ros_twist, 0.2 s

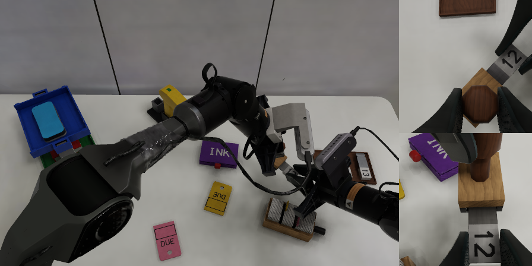R 336 -194 76, 66 54 -51, 68 -73 10, 21. L 370 -151 130, 13 -51 -85, -98 3 -17, 24. Camera -2 20 688, 59 -1 -80, -2 -100 0

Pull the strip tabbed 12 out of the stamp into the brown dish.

right_twist: {linear: {x: -0.039, y: -0.038, z: -0.009}, angular: {x: 0.00, y: 0.00, z: 0.00}}
right_gripper: {position: 0.000}
left_twist: {linear: {x: -0.007, y: -0.006, z: 0.003}, angular: {x: 0.00, y: 0.00, z: 0.00}}
left_gripper: {position: 0.000}
